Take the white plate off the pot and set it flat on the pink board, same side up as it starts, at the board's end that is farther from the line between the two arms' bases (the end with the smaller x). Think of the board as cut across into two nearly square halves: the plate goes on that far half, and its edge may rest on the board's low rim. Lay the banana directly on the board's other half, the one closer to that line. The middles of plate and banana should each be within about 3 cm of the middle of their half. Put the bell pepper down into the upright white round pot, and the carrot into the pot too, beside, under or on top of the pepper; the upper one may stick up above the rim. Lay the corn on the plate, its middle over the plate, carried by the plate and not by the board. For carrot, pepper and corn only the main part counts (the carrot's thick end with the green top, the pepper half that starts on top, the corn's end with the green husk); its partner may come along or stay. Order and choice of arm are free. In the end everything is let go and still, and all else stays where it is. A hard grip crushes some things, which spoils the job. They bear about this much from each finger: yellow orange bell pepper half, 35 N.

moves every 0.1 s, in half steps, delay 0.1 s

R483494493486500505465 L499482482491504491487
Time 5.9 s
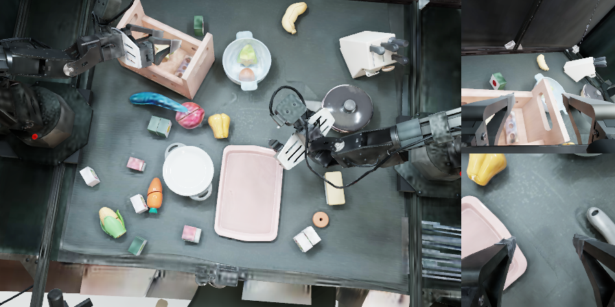C578 R532717310458580544570498571063 L473692355579539547439552560064

R467488489473498510465 L497464462483508483487
R453478486465498515479 L493460438478514482492
R447468488465500517500 L492466424476518482500
R455468488473500516500 L495478436481516487500
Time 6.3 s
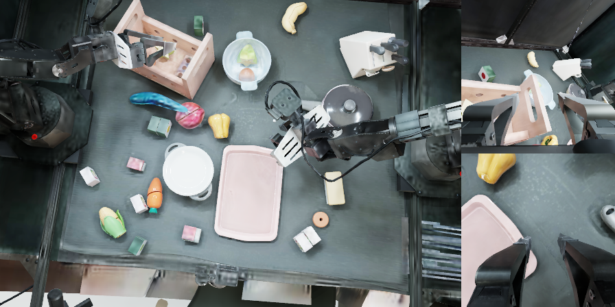C578 R529717308456584531570509571029 L472687349584537539446564555053

R455466488471502516500 L495488434479518494500
R453466484469500517500 L494498424476520496500
R453464490473502516500 L495500432480520498500
R453466488471502516500 L492506430478520502500
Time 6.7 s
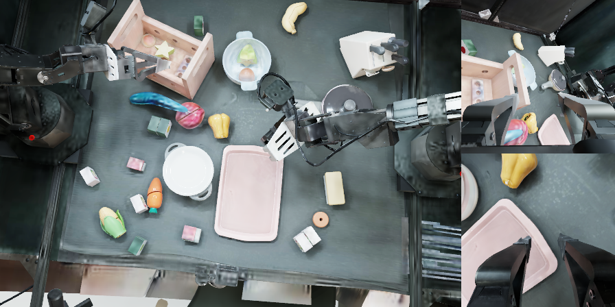C578 R523715306452586517568525569029 L471686336589538525455574550053

R449466486467500519500 L492510426476522506500
R455472490471502516500 L493510436481518508500
R453472492471506516500 L493512432479520510500
R449470488467504517500 L492518426475520516500
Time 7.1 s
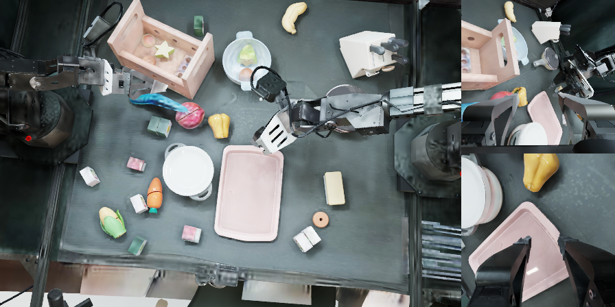C578 R518712303446584502565540564029 L469688325589544509457579544053

R453470492473504514500 L495512438481516514500
R451472492471504514500 L497512436483516515500
R447474488467502517500 L499514432484516521500
R455476494473504514500 L500508444489514517500
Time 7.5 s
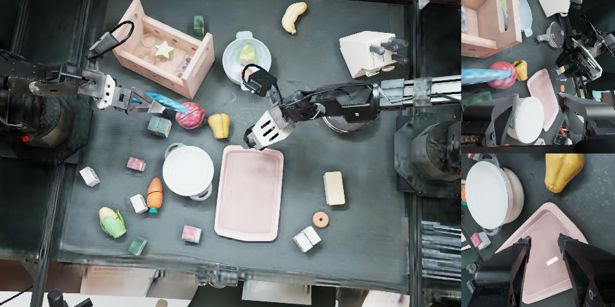C578 R512710300442580487562554557029 L467693313584554495451580536053

R453478494471506514500 L500512444492514521500
R447480488467502517500 L499518438490514527500
R455482492475502514500 L502512450494512521500
R453488494473502514500 L502516446496512522500
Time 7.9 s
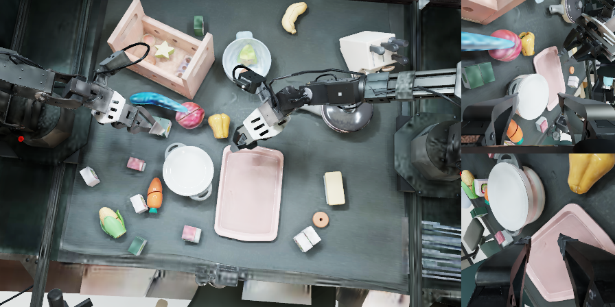C578 R505710298437573473559567545029 L465698303574566484442574534053

R449494490469500517500 L501524440494510531500
R459492493475502514500 L502516452498510522500
R466498499483504511500 L500520450500508524500
R470504496489502511500 L502526450502504528500
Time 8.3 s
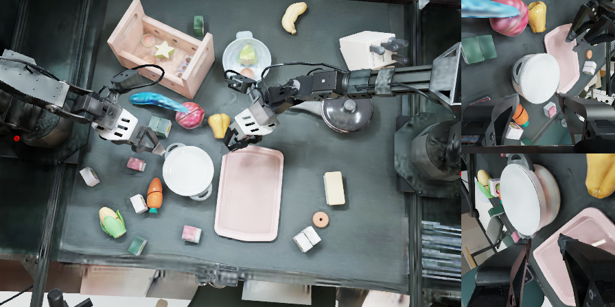C578 R500712296434565462555576534029 L464703294561577479431564535053

R476502498495500508500 L502520454502508524500
R482492503496502506500 L503518462506506520500
R484484505500500506500 L506520469506500520500
R486482505500500506500 L505520465505502518500
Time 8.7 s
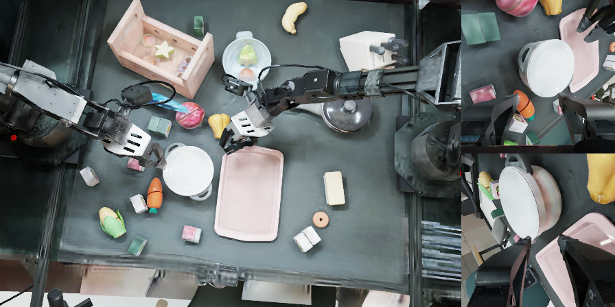C578 R498715295433562460555578530029 L463709288547586479422551537053

R488482505502500506500 L506514469505502514500
R488484505502500506500 L506506479503502508500
R490486505 L507504485502502504500
R494488502 L511504489500500502500
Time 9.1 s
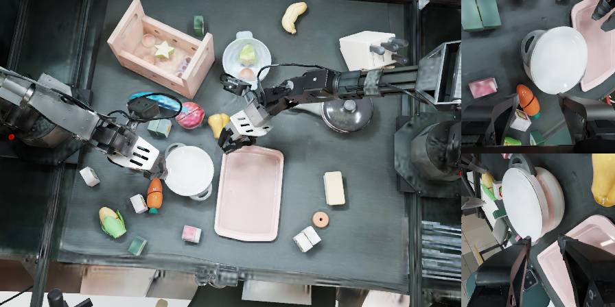C578 R497714295432562460553579531029 L463713284538591482418542539053

R496492504 L511504489500500502500
R498494502 L511504487500500502500
R498492502 L509504487
R500494500 L511504487500500500500
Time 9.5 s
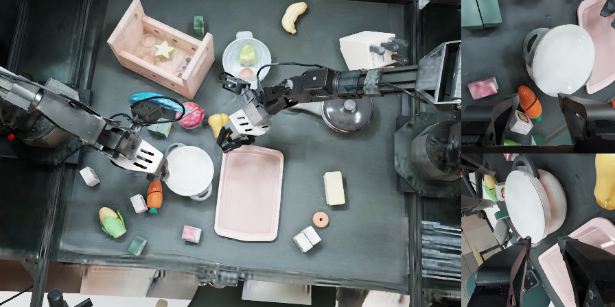C578 R496713295432561460553579531029 L463716283535592483417539539053

R500496500 L509498489
L509494491
L509490491
L507490493
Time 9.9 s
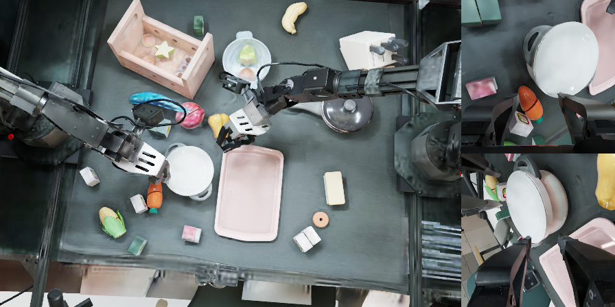C578 R496713296431561460553579531029 L463717283534593484416538539053

L507490493
L507490493
L508490495
L506492496
L502494496
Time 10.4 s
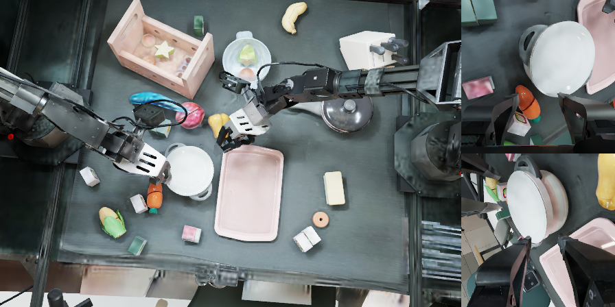C578 R496712296431561460552579531029 L464717282535592483416539539053

hold
hold
hold
hold
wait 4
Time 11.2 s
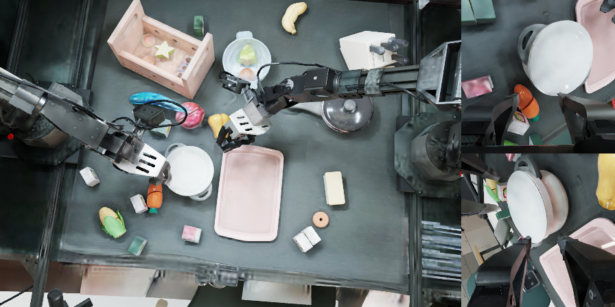C578 R496712296431561460552579531029 L464716282536592483417539539053

R492506495 L496510502500500502500
R483512489 L494518502502500504500
R475516488 L494524504
R474524482498500500500 L492528505
R474522476 L492530505
R478522480 L490530505
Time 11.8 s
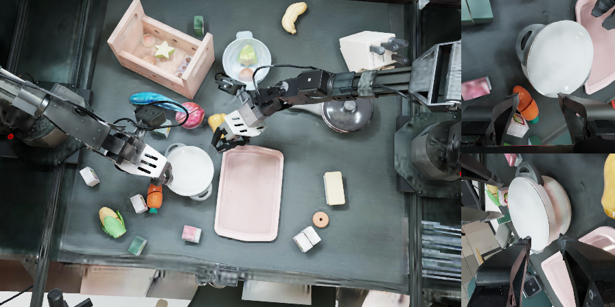C578 R493714295430560461552580530029 L465717282536592483417540539053

R484514481 L489530507
R491512487 L491526509
R495510490 L491524511
R497508488 L493522511
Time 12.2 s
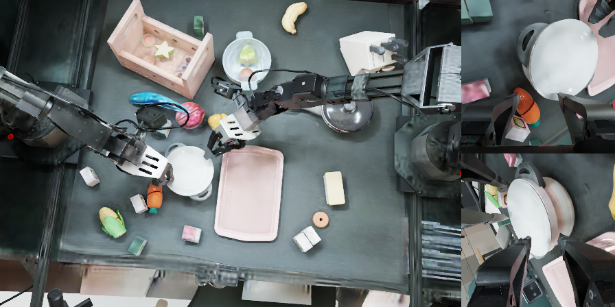C578 R491715294430560461552580529029 L465720281536592483417540539053

R497508490 L495520514
R497508490 L497518516
R497506492 L499518518
R500502496 L503518518
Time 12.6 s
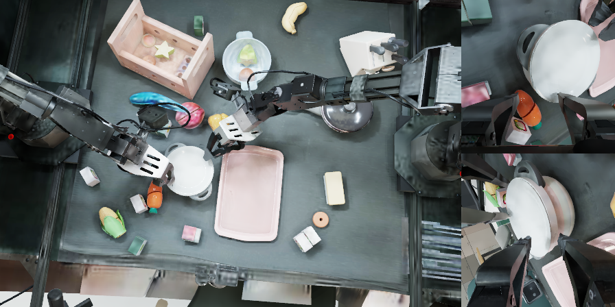C578 R491716293430560461552580530029 L465720282536592483417540539053

L506516520
L506520522
L502520520502498506500
L502520520
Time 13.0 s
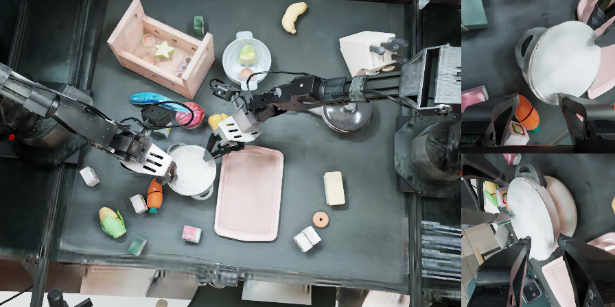C578 R490716293430560461552580530029 L467721283536591482418541540053

L502522524502496506500
L498524524502496506500
L498524522502496506500
L493518517502498506500
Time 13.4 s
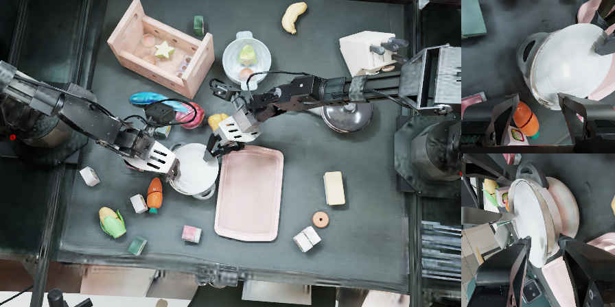C578 R491716293430560461552580530029 L468722284536592483417540539053

L493516511
L493514511
L493512509
L495510508
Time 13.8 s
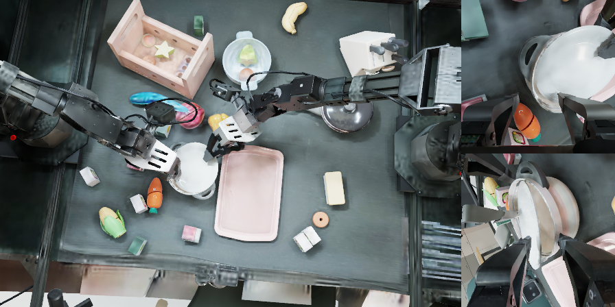C578 R491716293430560461552580530029 L468723285535592483417539539053

L494510506
L494508504
L496504504
L494504504
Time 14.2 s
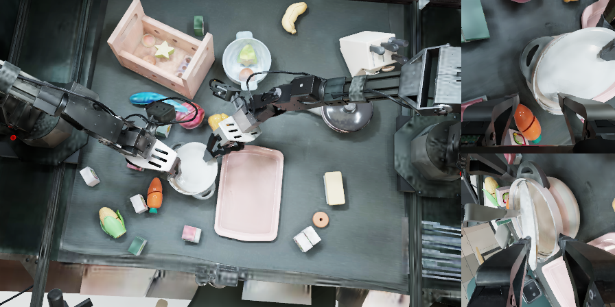C578 R490716293430560461552580530029 L468723286535592483417539539053

L496504502
L498504502
L496502502
L496502502
hold
L498502502
hold
R500500500500500500471 L498486502500500500511
R502498500500500500471 L498470502500500500511
R502494500500500500481 L492456505500500500507
R502488498498500500489 L490442503
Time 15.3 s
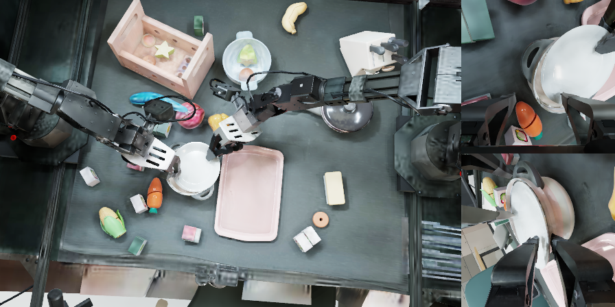C578 R491717293431561461552579530011 L467721287533593484416537540062

R502486500498500500490 L490438495502514494500
R502484500500500502490 L493440483503532490500
R500486502 L492448475507542487500
R500486502 L491450469507544485500
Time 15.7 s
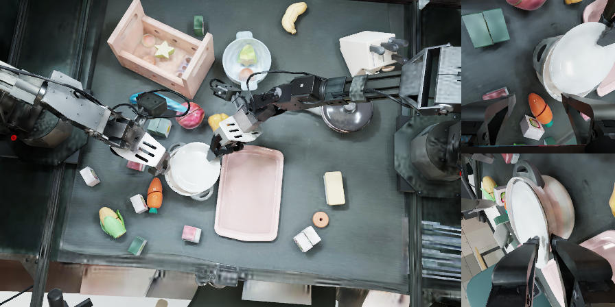C578 R491716293431561460553579530011 L461716289530594485420533549062

R500468502 L491454461507548485500
R502446500 L489456459507548485500
R519434486502492500491 L489462459505544486500
R536430471504482500491 L491462461505542486500
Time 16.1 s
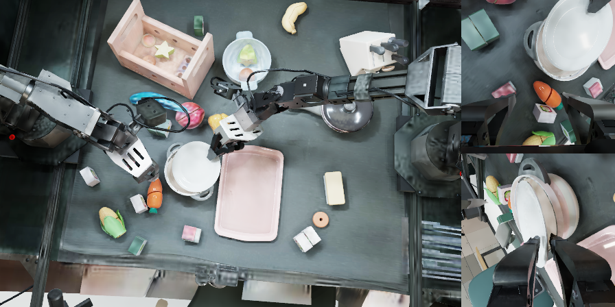C578 R492713293432561460554579530010 L457712286528594483437532571062

R536442469506482500492 L495468466503534488500
R547466462506480498492 L497470466501530488500
R559484455506478496492 L497472466503532488500
R568490448504476496492 L495472464503532490500
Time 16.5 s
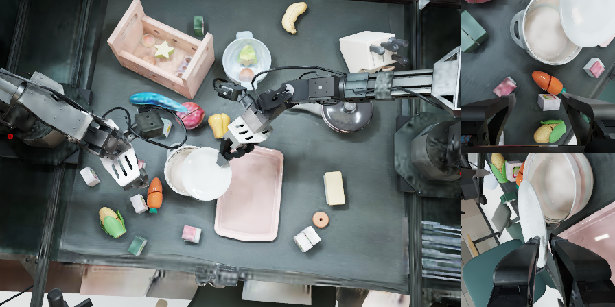C578 R498705287438564455551577538009 L453711283527595482452530583062

R547494464502484498492 L500474470501524490500
R545508464502486498492 L501472468499524490500
R551522462504482498492 L499472466499528488500
R560530453504478496492 L495472460501532488500
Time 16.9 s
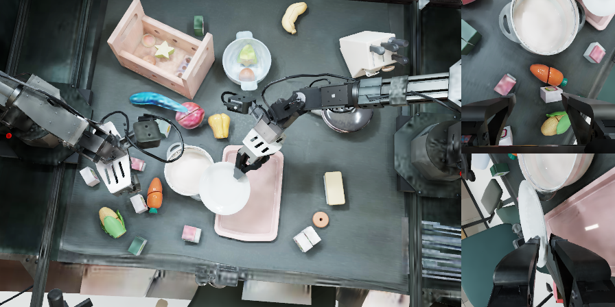C578 R507705280444566449548575545009 L451711281525595482465527590062

R543518466502484498492 L499472466499524490500
R536530475502486498492 L497474466501526490500
R536548475504482496492 L495474462501534488500
R530548476504484496492 L495474458501532488500
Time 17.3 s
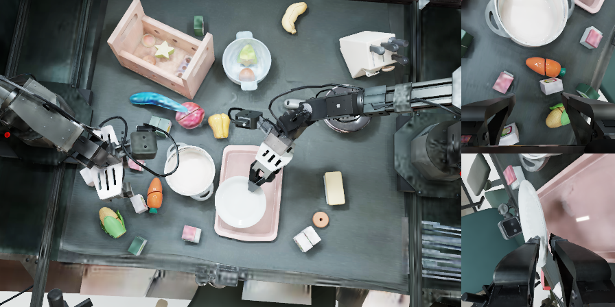C578 R514709274450568445544574551009 L448710279524595482476524594062

R523550482502490494492 L493474456501536488500
R513548493 L488476455503542488500
R510548497 L484478451505548488500
R506548500 L484480449505548488500
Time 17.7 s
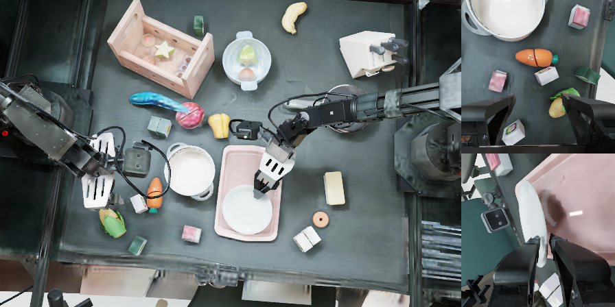C578 R518718271456569443541572556009 L444710275522596482501519598062

R506532500 L484484449505548488500
R506520500 L484488451505548490500
R506508500 L484490449505548490500
R506508500 L484490447503548490500
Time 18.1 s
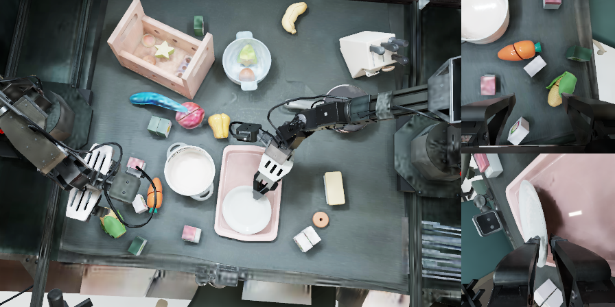C578 R517722271456569443541572556009 L440711271520596482528512595062

R508508499 L484494447503548490500
R506506500 L486496447503546490500
R504506500 L493492456499532492500
R504506500 L497492458499528492500
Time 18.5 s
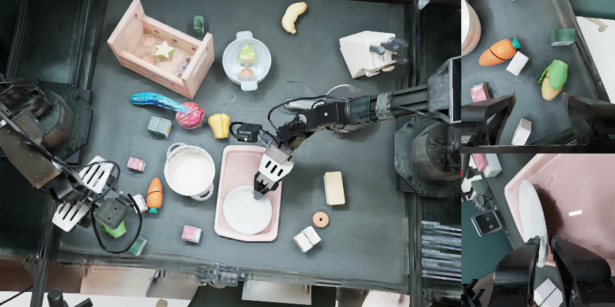C578 R518722271456569443542572556009 L436713267518597483550506586062

R502504502 L497494460499530492500
R502504502 L495494458499530492500
R502504502 L499490460495522492500
L503490464495516492500
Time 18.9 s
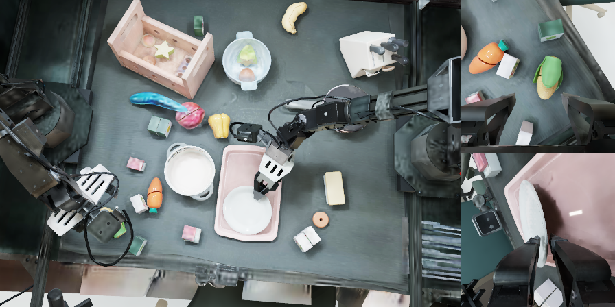C578 R518722271456569443542572555009 L434716265516598485563501577062

L503494464496516494500
L501496464496518494500
L503496464494518494500
L503492466494514494500
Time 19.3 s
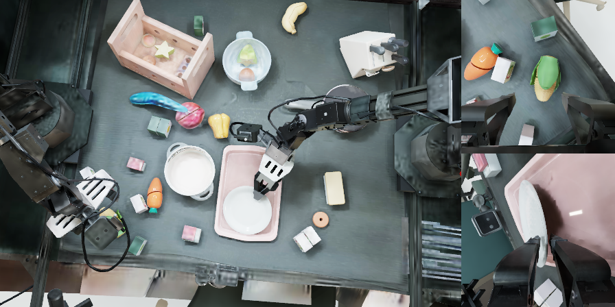C578 R518722271456569443542572555009 L434718263516598486570499571062

L504488470494508494500
L502484470492506495500
L504482470492506495500
L502484472492504497500
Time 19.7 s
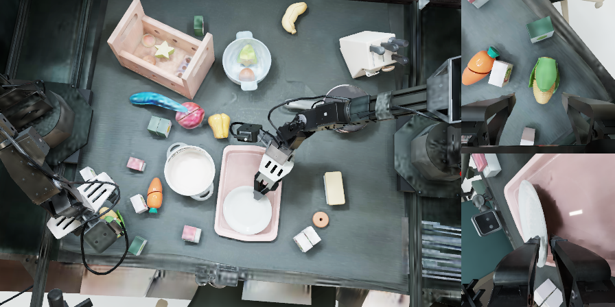C578 R518722271456569443542572555009 L434719263516598486572498569062

L502484474492504497500
L502486478494504496500
L501490486
L501492492
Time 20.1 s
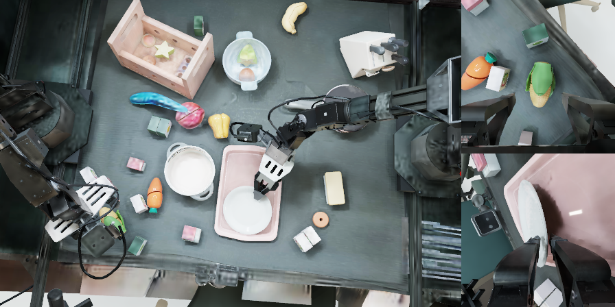C578 R518723271456569443542572555009 L434718260517597483573499568062

L502496496
L502496498
hold
hold
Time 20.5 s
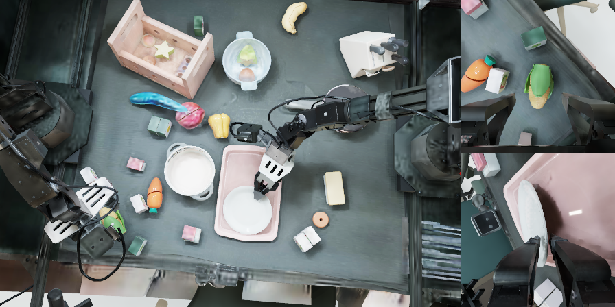C578 R518723271456569443542572555009 L434717260517597483574499568062

R500500498500498500514
R498498500500500502511
R498496500498500502507
R494490500
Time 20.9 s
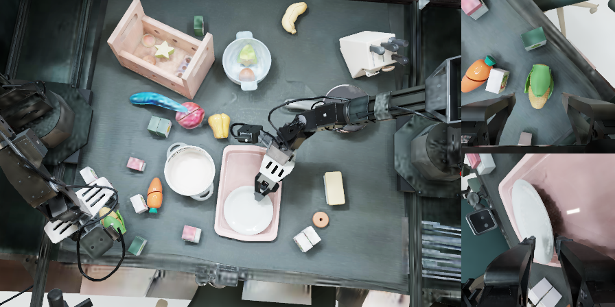C578 R519724271458570443542571556019 L434717259518597482574499568062

R496492498
R494492502
R503504510
R510514519
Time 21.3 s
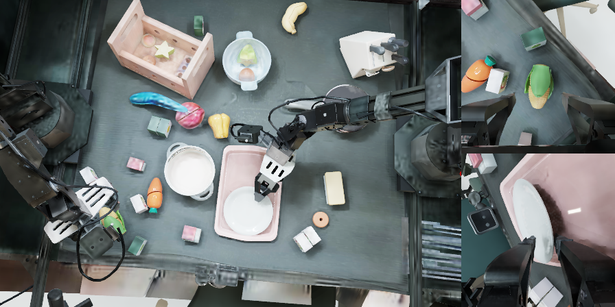C578 R519724271457570442541572556019 L434717259518597482574499568062

R518512531
R525506534
R523484532
R520460528
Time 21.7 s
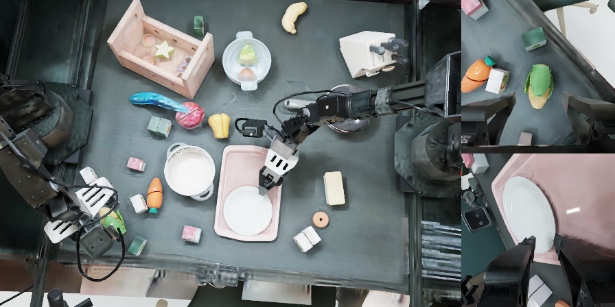C578 R521725274457569442541572556019 L434717259518597482574499568062

R503440536509512493500
R492436545517522485500
R470440557525526484500
R459444561527526486500
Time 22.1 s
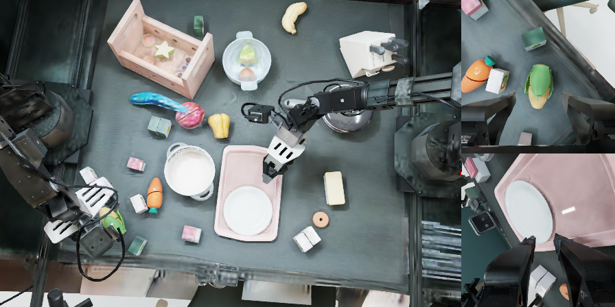C578 R523717282458576450553565554019 L434717259518597482574499568062

R453456562529526486500
R449460562529526484500
R445468563529524484500
R443478567529524484500
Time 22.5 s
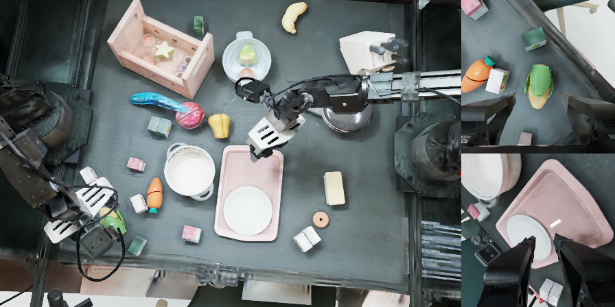C578 R516710293461587470571549551019 L434717259518597482574499568062

R443490565529526482500 L504516496
R445496563527524482500 L505530492
R459498541519516488500 L504532496
R464502531517512493500 L502536502
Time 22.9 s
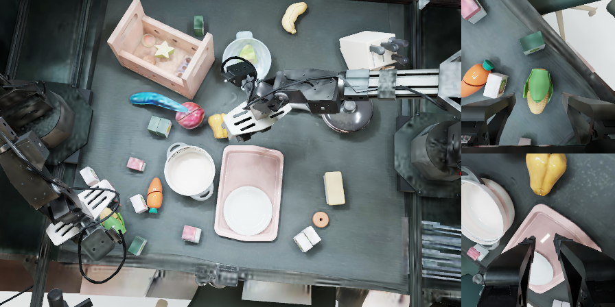C578 R509710305470595489584532544019 L435718258518596481574499567062

R466504529515514493500 L500538504
R466506527513514493500 L500538506
R470506520511510493500 L500534506
R477502514510506497500 L499526508
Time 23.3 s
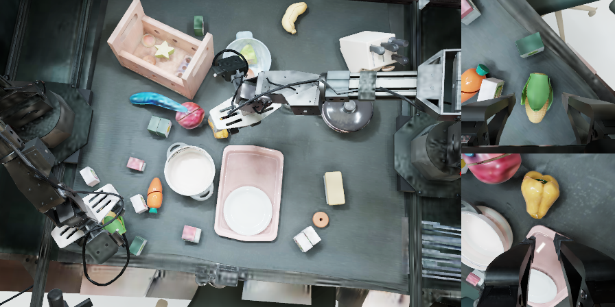C578 R505712310476597499589523539019 L436722256518596480575499567062

R481502510508506499500 L499524510
R480502506506506500500 L499524510
R480504506506504500500 L499526510504496504500
R482502505506504502500 L501524510
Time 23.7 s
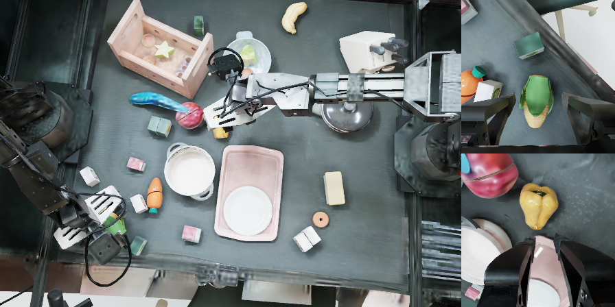C578 R503714312479598504591518536019 L436725256518596480575499567062

R482504505506504502500 L499526512
R482502503506504502500 L499524512
R484498501 L499520512
R488494497 L499516512
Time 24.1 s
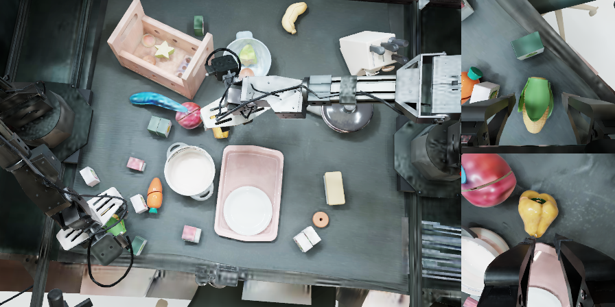C578 R502717314481598506592516535019 L436727255518596480574500567062

R488490497 L499514514
R488488497 L499512514
R492494499 L499512514
R494496498 L497512514
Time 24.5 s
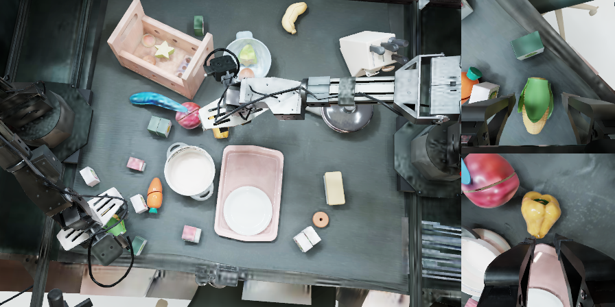C578 R501716313480598507592516535019 L436727255518596480574500567062

R496498498 L499510510
L498506506
L498504504
hold
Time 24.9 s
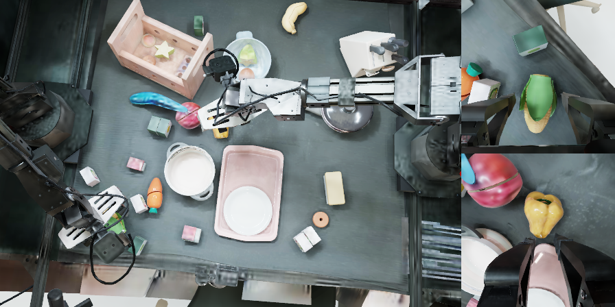C578 R500716313480598508592516535019 L436729257517597482574499568062

hold
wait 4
R500500500498502500540 L500500500500500500494
R500500500498500500540 L500500500500502500494
R500500502500500500530 L500500500500500500488
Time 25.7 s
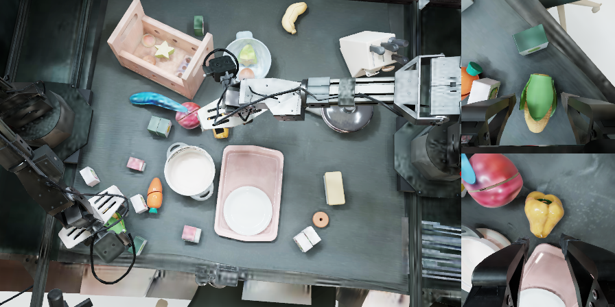C578 R500716313479598508592517535043 L436729257517597482573499568060

R500498500500500500510 L500500500500500500488
L500500500500500500488
L500500500500500500488
L500500500500502500488
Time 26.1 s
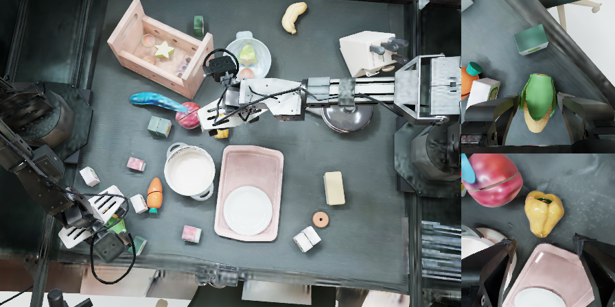C578 R500716313480598507592517534062 L436729257517597482573499568050

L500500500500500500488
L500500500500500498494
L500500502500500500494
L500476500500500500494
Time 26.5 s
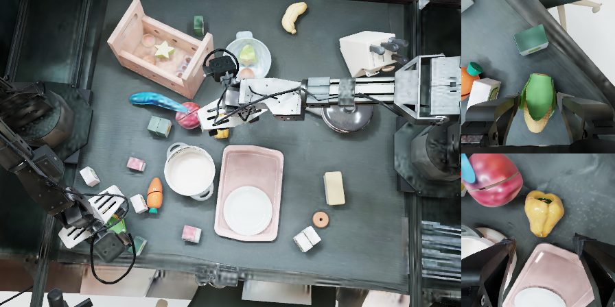C578 R500716313480598507592517534062 L436729257518597482573499568049

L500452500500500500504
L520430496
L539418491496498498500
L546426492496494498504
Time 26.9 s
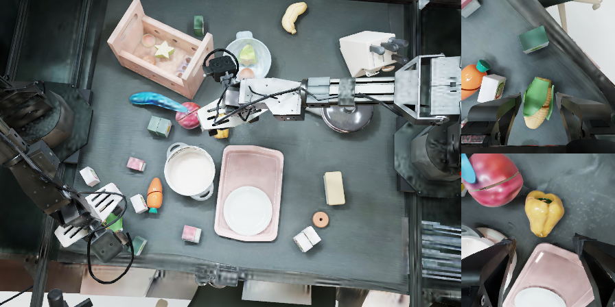C578 R500715313480598507592517534062 L437722258516597484574499567045

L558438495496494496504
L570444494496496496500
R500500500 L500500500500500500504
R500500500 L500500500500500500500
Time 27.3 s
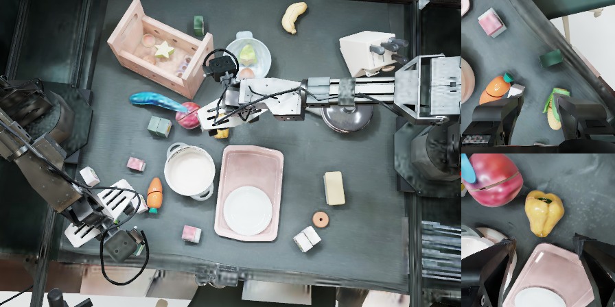C578 R500715313480598507592517534062 L446714259517597484572499570039

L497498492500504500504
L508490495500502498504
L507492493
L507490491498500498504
